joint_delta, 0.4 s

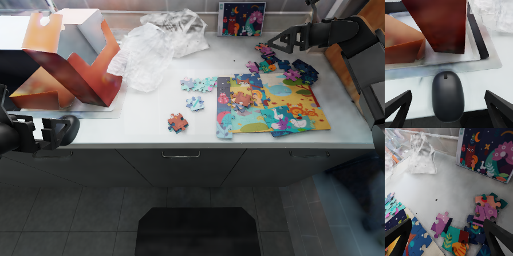R joints -47 30 21 -52 -64 44 55, 728 -251 96, 51 70 -50, 66 -69 -29, 96. L joints -29 -57 11 125 54 16 -40, 441 379 74, 76 -9 -64, -12 -99 -1, 97. Torso joints 80. Base. Camera 219 25 430, 50 0 -87, -1 -100 0

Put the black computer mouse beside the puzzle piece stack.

R500500500500500500500501 L498502504498500501500501 B500500500
